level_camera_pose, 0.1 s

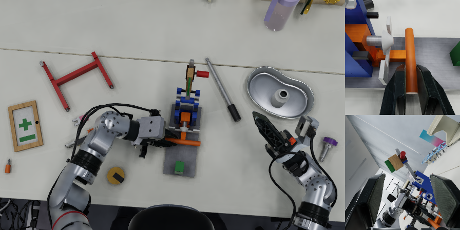R 184 776 228, -66 -32 68, 9 86 50, 55. L 3 904 208, 87 48 -11, -12 -1 -99, 12. Camera 925, 0 96 29, 100 0 0
R546694307434468568509586550055 L501726302587548489488499401012

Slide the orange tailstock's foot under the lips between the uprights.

R546694307434468568509586550056 L500725304587548491489500401000
